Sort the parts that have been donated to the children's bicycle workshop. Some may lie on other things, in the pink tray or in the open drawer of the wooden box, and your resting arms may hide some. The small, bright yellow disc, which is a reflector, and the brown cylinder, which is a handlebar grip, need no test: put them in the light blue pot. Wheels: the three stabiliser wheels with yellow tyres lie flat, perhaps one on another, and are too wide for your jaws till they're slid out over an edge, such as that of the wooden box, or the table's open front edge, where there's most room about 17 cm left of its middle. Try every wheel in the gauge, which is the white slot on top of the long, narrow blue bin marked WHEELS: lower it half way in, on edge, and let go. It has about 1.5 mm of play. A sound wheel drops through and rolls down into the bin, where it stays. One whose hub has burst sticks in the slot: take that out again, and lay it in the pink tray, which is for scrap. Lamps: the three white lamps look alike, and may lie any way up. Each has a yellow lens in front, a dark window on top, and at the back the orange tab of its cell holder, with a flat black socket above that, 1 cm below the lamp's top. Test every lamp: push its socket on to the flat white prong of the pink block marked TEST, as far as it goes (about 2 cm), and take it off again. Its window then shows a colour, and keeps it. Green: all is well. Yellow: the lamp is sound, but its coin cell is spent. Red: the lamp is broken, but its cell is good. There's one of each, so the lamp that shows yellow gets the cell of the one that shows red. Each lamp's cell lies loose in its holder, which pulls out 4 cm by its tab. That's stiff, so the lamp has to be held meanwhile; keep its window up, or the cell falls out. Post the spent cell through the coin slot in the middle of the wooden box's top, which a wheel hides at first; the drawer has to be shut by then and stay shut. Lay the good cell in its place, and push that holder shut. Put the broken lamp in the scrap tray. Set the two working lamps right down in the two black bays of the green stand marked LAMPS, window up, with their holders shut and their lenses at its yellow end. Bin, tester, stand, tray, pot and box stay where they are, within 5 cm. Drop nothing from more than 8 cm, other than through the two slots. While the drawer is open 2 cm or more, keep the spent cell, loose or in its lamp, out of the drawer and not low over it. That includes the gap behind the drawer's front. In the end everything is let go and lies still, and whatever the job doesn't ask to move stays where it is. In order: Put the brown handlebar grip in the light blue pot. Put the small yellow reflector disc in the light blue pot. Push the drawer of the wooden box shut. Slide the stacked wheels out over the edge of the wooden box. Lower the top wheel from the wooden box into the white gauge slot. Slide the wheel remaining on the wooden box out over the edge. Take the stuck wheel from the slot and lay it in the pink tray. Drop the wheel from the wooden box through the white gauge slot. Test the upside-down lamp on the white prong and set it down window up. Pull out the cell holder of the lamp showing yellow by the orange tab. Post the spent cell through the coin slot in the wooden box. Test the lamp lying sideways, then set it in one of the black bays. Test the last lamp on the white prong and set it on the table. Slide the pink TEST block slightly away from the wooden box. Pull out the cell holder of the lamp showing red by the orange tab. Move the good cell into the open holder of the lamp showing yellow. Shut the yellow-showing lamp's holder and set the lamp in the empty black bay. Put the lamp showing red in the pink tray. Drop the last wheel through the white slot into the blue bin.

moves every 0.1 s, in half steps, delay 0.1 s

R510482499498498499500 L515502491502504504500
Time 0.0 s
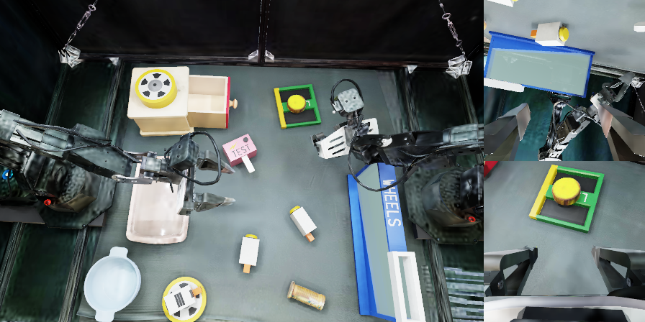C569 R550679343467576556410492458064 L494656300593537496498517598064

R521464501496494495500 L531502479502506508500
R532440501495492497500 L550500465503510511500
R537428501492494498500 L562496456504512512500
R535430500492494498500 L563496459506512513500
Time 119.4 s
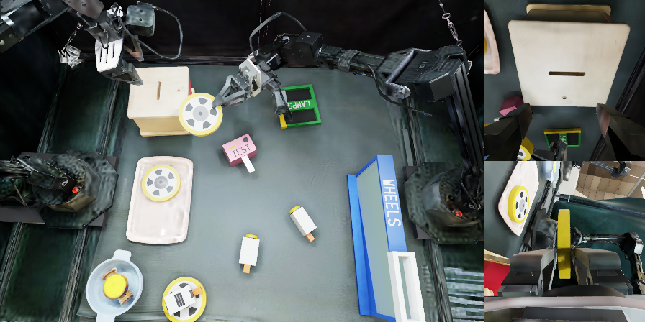C569 R482653345427513433497597522013 L440645365533594503493499600061

R544450452527462505490
R543452449527460505490
R542454443528460508490
R542454443526460507490
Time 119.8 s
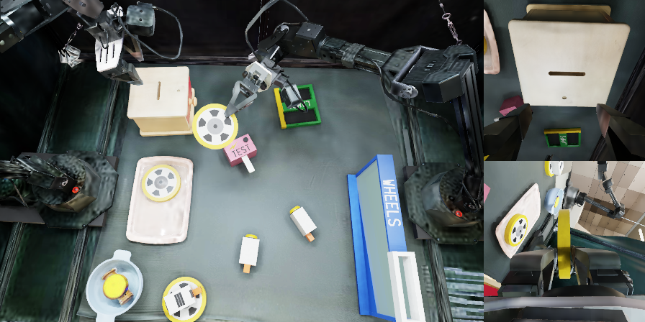C569 R489648336444523420490594534013 L440645365533594503493499600061

R542454443527460505490
R544456447527462505490
R544458447529462506490
R544460447528462508490 L513506482498492503500
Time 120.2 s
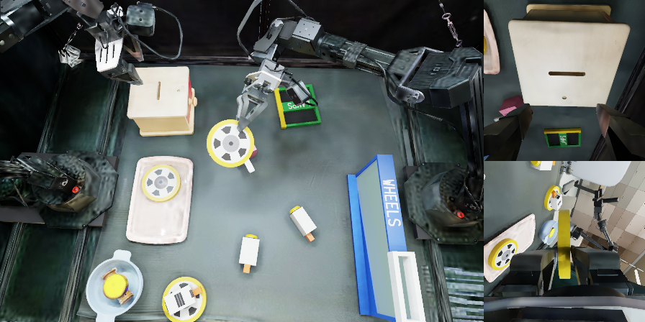C569 R497645326465534413480588542013 L440645365533594503493499600061

R545460446526462507490 L525510466494486506500
R541462452525466506490 L539516444490482508500
R538464457525470506490 L541520436489478510500
R533468466522474506490 L540520438491480511500
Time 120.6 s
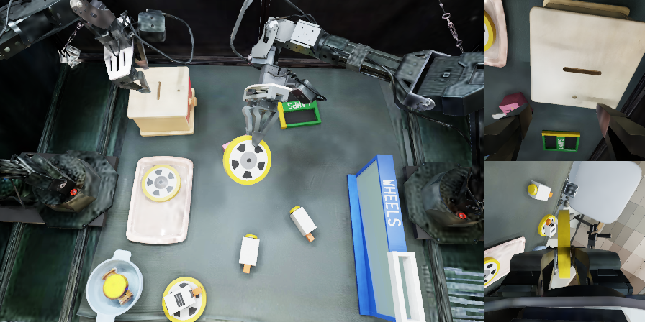C569 R504641316485545412468582547013 L445647359529596502482503598061

R531470468522476506490 L540520438490480513500
R534472467522476506490 L541522436488478512500
R534474467522476506490 L540526438487478513500
R535474465522476506490 L540528438489480514500
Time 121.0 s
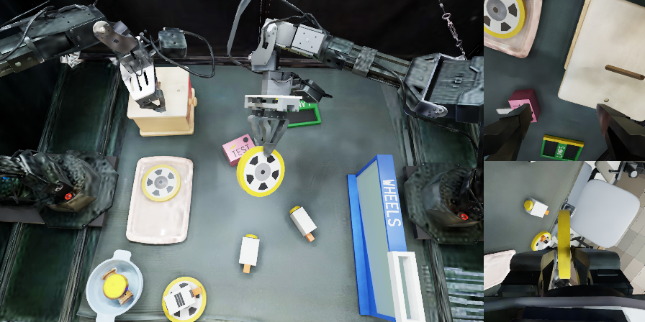C569 R510638310498555416459576551013 L453649348523597500467508594061

R538478465520476505490 L541526436488478516500
R538478465520476505490 L542524439489478514500
R540482466521478504490 L545522438489478514500
R542484465523478505490 L548520440488478512500
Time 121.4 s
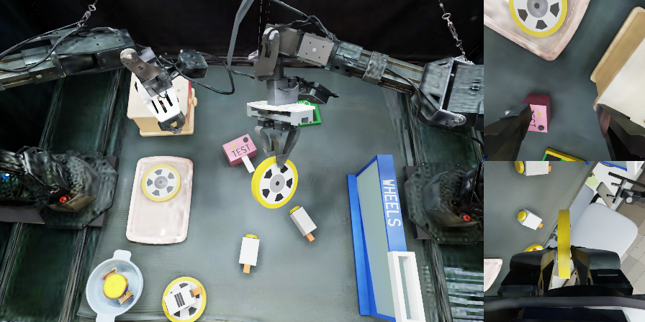C569 R515635303508564423449569552013 L460653336515599495452511587061

R542486465522478506490 L546520439488480512500
R542486465522478506490 L546520439487478513500
R542486465523478505490 L548520438489476514500
R543488468523478505490 L545520438489478514500
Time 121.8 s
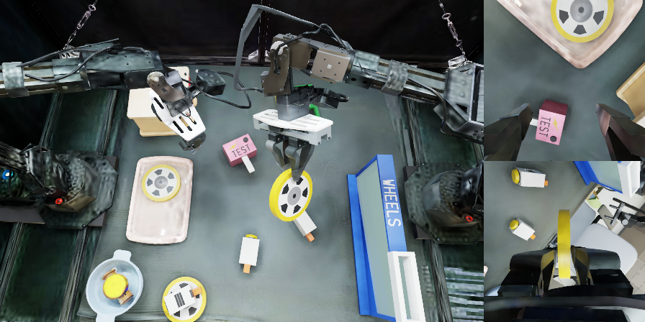C569 R522633296516573433440561552013 L468657325508599490438513577061

R544488466522478506490 L546518437488478512500
R546488467522480506490 L546520437488478512500
R545490469524480507490 L546518437488478512500
R545492469524480507490 L546518437488478512500
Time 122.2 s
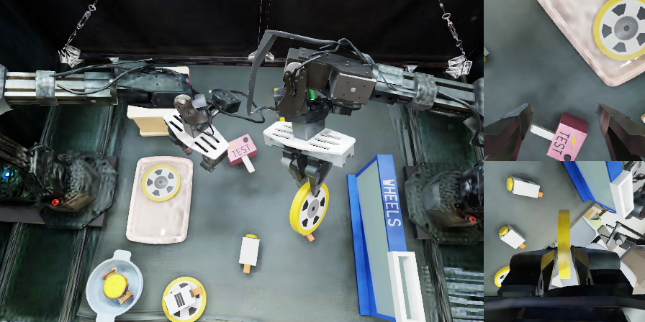C569 R529631289523581445432553550013 L476660313503599484426513566061

R546492467525480508490 L547520435487476513500
R544494471524482510490 L546518437487476513500
R544494471524480510490 L546518437488478512500
R544496471524480510490 L547518435490478513500
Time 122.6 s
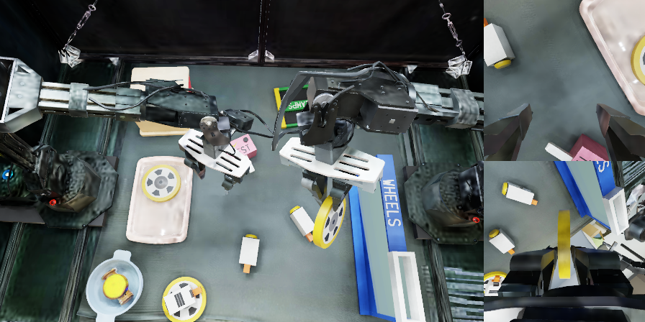C569 R537629282525588459423543547013 L484664302499597476415512552061

R544496471523480509490 L544516436490478513500
R544496471524480510490 L544516436488476512500
R546496472524482510490 L547516435488476512500
R543496472524484510490 L546516437488478512500
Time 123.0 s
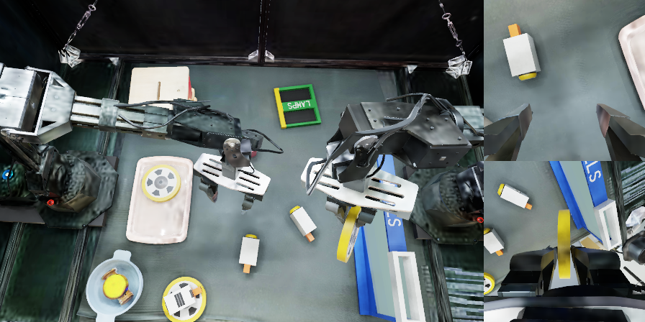C569 R545628275524594474415533541013 L492668291496595470407508537061

R544496471524482510490 L544516436488478512500
R544496471527480509490 L545514434487476513500
R539498475525482508490 L541512441488478512500
R545498469529480511490 L532524456491484506500
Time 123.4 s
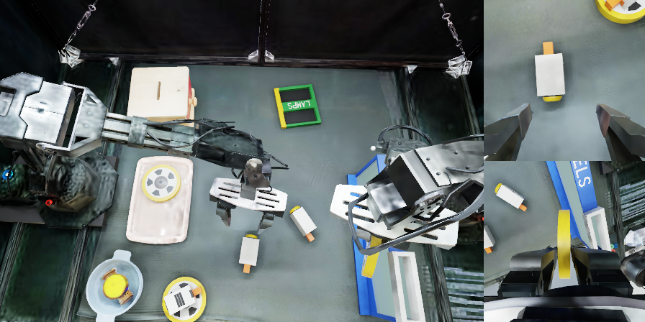C569 R553626268521597489409523534013 L500671279493592462402502522061

R551496466530478512490 L523536467493490503500
R538498476523482509490 L514528481496494502500
R539498475524482510490 L508520491
R542498474530482512490 L504518498
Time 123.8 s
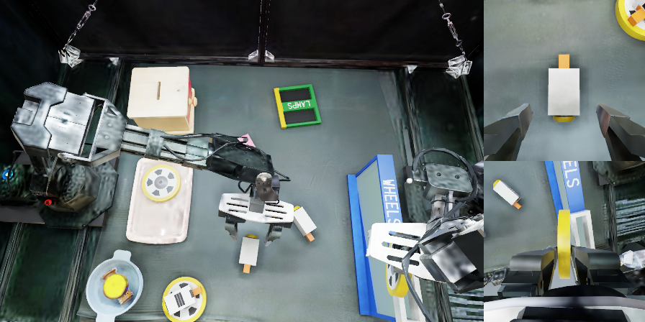C569 R562624261516599504404514525013 L504677274493591458401500516061

R533498476524484510490 L503514499
R532498475523482509490 L498508499
R528498482524486510490 L496502500
R531496477524484510490 L496500500
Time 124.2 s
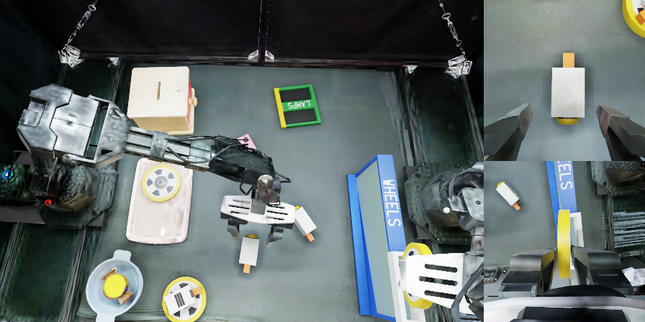C569 R569623255509598518401507516013 L505679274494591458401500515061

R518498483516488508490 L496500500
R507508488513492506490 L496500500
R502514489512494507490 L496498500
R503518488513494506490 L496498500
